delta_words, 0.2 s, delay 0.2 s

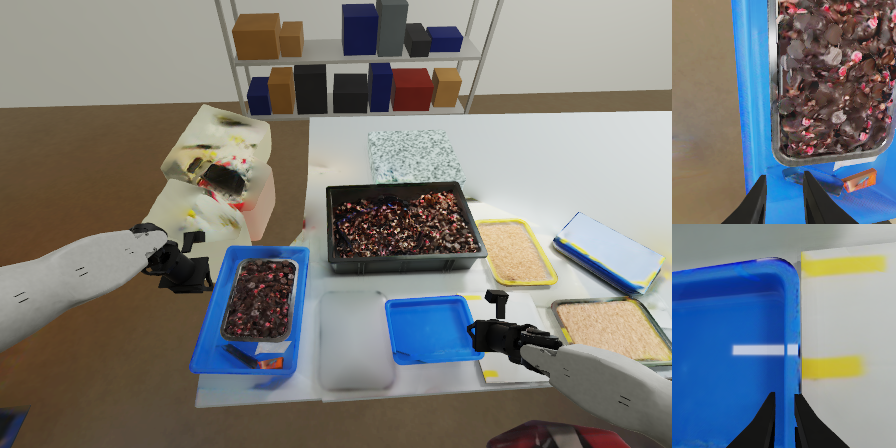R 333 800 350, -21 80 56, 97 22 5, 11. L -320 694 410, 21 97 13, 98 -20 -4, 22. Base. Camera 848, -1 75 66, 100 1 0

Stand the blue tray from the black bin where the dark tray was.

R left 1 away 1 tipaway 0 close 1 L tipaway 0 close 1 B500500500
